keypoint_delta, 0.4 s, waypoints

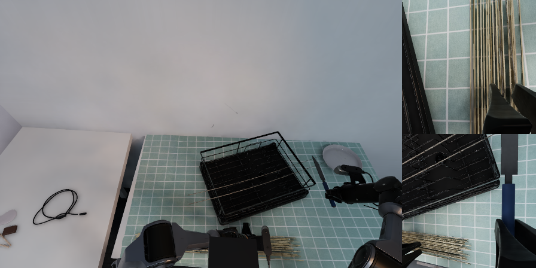R 482 741 312, -21 92 33, 97 23 -2, 15. L 206 898 173, 50 86 9, -5 14 -99, 22. Camera 925, 0 77 63, 100 0 0

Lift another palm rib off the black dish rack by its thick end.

R429469485507501501478495505 L487405506503500495502499504
